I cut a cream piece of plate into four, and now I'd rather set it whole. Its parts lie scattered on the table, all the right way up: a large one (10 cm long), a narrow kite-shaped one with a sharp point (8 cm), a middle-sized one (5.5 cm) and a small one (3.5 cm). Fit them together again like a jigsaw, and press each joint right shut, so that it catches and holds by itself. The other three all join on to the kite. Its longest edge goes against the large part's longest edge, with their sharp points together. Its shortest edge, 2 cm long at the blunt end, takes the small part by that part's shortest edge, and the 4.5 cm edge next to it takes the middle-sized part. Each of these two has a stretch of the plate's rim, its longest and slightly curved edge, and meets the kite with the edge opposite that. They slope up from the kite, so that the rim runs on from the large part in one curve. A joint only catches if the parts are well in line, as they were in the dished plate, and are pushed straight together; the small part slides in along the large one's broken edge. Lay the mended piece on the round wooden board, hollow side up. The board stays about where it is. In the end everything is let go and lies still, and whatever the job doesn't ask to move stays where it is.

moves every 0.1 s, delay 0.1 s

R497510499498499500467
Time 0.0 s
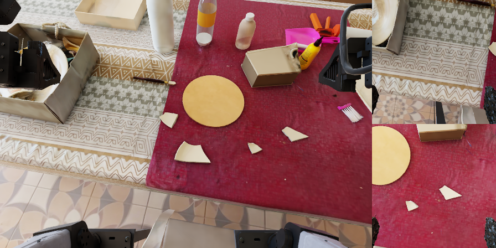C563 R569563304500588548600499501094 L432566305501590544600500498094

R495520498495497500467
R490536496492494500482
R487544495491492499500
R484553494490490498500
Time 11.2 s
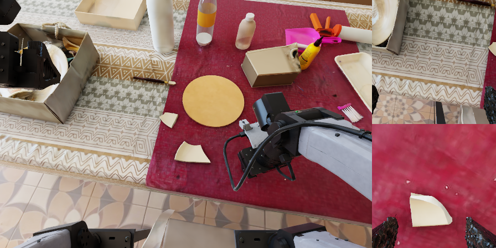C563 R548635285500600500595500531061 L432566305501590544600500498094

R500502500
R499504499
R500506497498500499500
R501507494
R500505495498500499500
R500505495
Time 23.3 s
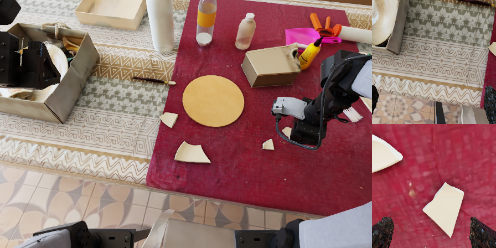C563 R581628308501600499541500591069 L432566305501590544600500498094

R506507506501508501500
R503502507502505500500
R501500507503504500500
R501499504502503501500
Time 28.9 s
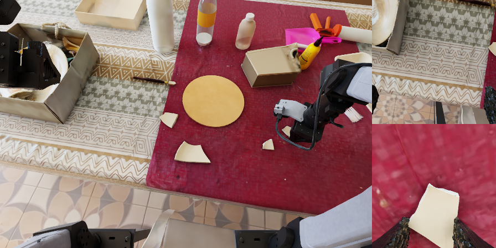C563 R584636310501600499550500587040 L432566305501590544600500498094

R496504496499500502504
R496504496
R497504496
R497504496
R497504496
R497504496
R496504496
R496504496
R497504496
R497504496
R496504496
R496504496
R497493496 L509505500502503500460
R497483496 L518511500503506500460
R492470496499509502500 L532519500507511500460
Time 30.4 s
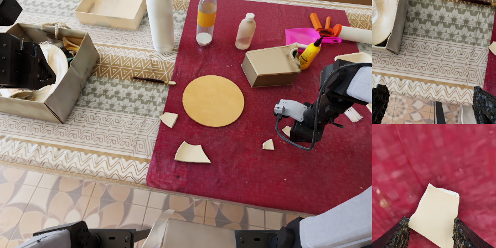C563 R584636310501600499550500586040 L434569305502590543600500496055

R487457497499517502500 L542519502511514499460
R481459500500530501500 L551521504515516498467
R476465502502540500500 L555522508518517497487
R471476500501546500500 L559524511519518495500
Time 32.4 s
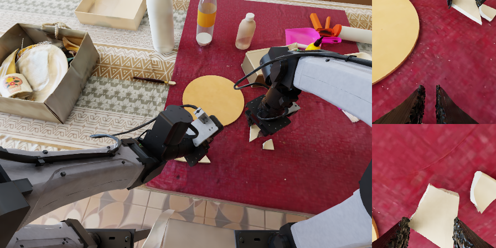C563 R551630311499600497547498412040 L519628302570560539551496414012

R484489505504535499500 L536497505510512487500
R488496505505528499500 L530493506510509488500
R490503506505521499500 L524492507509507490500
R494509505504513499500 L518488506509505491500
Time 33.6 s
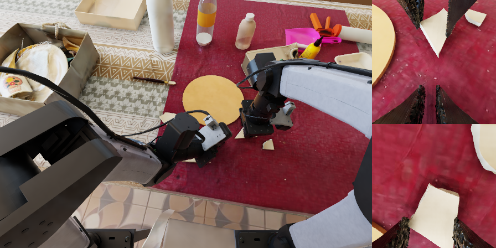C563 R547634312499600501507501400040 L527633303578551536543497410012

R498498501 L510490502504503496500
R498498501 L510490502504503496500
R499498501 L509491502503503496500
R500498501 L506494502502502497500
R500498501 L503497501
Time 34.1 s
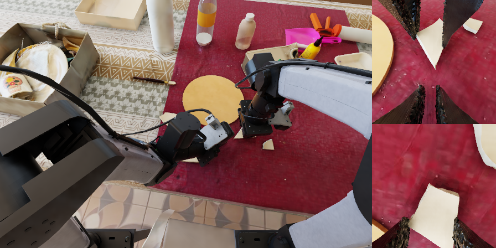C563 R546634312499600501508501400040 L529631303580548535541498409012

R500498501
R501498501
R501498501
R500498501
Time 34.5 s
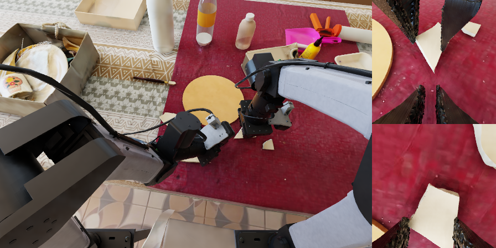C563 R546634312499600501508501400040 L529631303581547535540498408012

R500498501
R501501501
R501503501
R500505501
R501507500
R501508499
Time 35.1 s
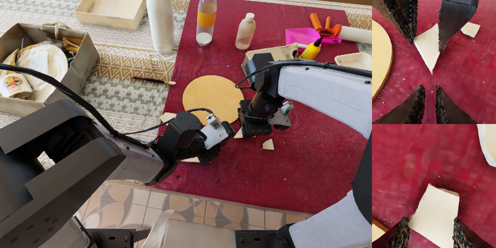C563 R546634312499600502508502400040 L530631304581547535540499408012

R501507499
R500505500
R500504500
R500504500
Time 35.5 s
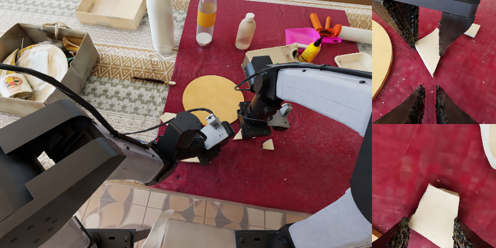C563 R546636312499600501508502400040 L530631304581547535540499408012

R501504500
R501503499
R501502500
R500502500500500500516
R501502499500500500516
R501502499500500500511
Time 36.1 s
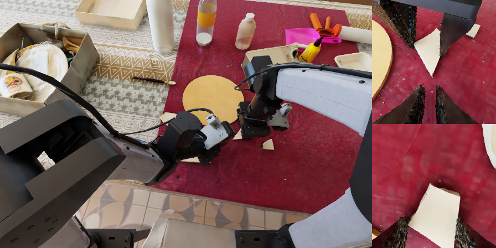C563 R546636313499600503508503400049 L530631304581547535540499408012

R501503495
R501503495
R501503495
R502503495
R502503495
R502503495
R502503495
R502503495
R502503495
R502503495
R502503495
R502503495
R502503495
R501503495
R501503495
R501503495
R501492495 L499500501500501500500
R501482495 L499500502500503500500
R508467492498501501500
R514452489498503502500
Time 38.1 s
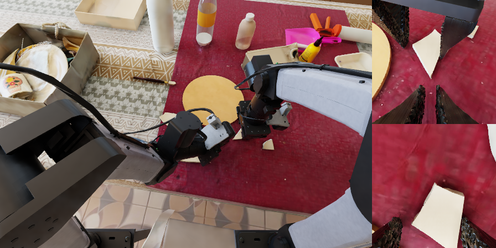C563 R546636312499600501508502400054 L530630304582546534539499408012

R526454488500506506500 L498502500
R537463484502508509500 L497503499
R539479479501508510506 L497503499
R534490475499505511506 L497503499
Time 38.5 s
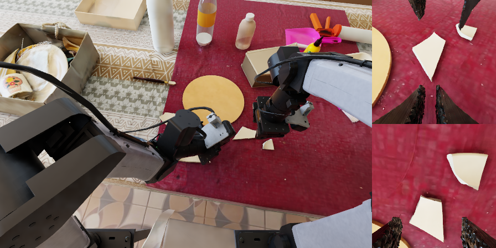C563 R555627310495600501497501400055 L530630304583545533537499407012

R523498477499502510500 L497503500
R517500483501501509500 L497503500
R508502490502499506500 L497503500
R503503498504498504500 L497504499
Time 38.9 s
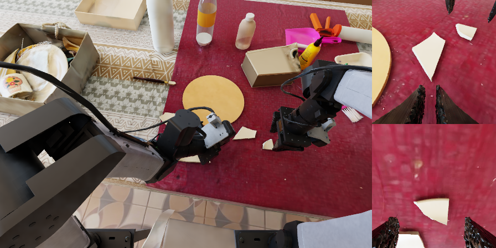C563 R565631301485599496489495401059 L530630304583545533537499407012

R500498504506497502500 L498503499
R500496507506497502500 L498503499
R501493508506498501500 L498503499
R502492508506499501500 L498503499
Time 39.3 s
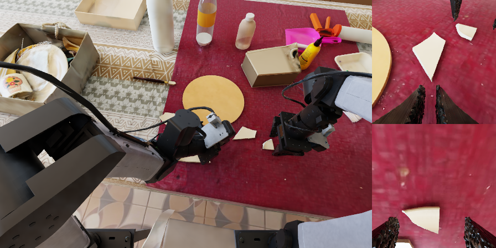C563 R565632300484599497491495401059 L530630304583545533537499407012

R502492507505499501500 L498504499
R502492506505499501500 L498503499
R501492506505499500500 L498502500
R501492506505499500500 L498502500
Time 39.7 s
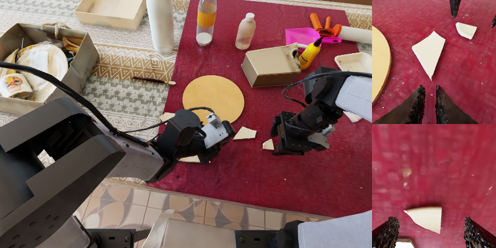C563 R565632301483599497491496401059 L530630304583546532537499407012

R501492506505499500500 L498502500
R501492506505499500500
R501492506504499500500
R501492506504499500500
R501492506504499500500
R501492506504499500500
R501492506504499500500
R501492506504499500500
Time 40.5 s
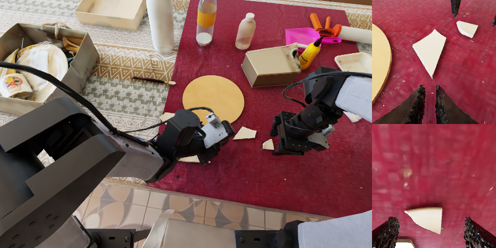C563 R565632301484599497491496401059 L530631304582546532537499407012

R501492505504499500500
R501492505504499500500
R501492505504500500500
R501493505504500500500
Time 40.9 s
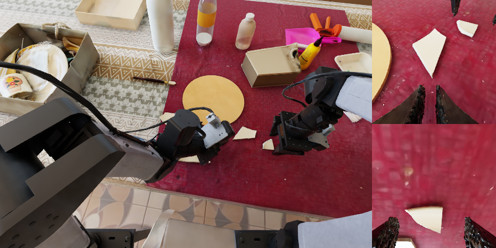C563 R565632301483599498492497400059 L530631304582547532537499407012

R501494505503500500500
R502494505503500500500
R502494505503500500500
R502494505503500500500
R502494505503500500500
R501494504503500500500
R501494504
R501494504
R501495504
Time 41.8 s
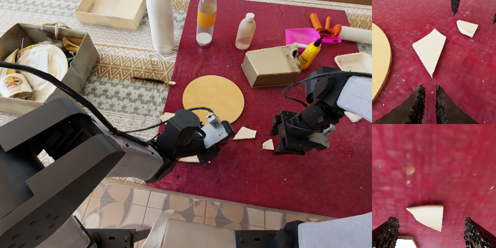C563 R565632301483599499492497400059 L530631304582547532537499407012

R501495504
R501496504
R501496504
R501496504
R501496504
R502502504
R502507504
R502510503
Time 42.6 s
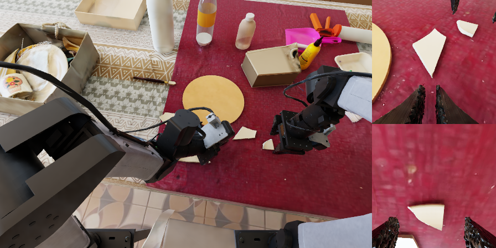C563 R565631301483599500492499400059 L530631304582547532537499407012

R501513501
R500513498
R499512496
R499510496
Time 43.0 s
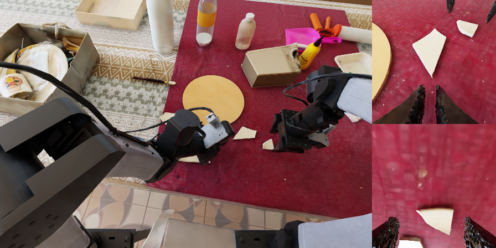C563 R566632303484599504492502400059 L530631304582547532537499407012

R499510495
R499510494497500501500
R499510494497500501500
R499510494497500501500
R498510493497500501500
R498510493496500501500
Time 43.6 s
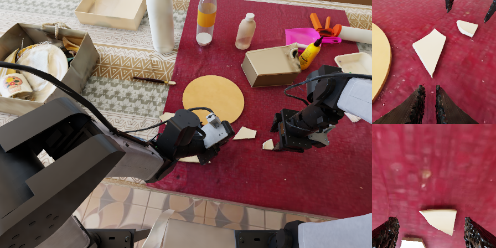C563 R566632304484599504492503400059 L530631304582547532537499407012

R499508494497500501500
R499507496
R499507496
R499507496
R499507496
R499507496
R499507496
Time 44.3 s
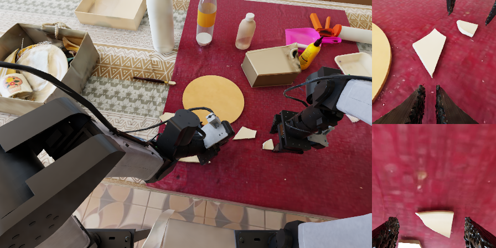C563 R566633303484599503492502400059 L530631304582547532537499407012

R499505497
R500503499
R500501500
hold
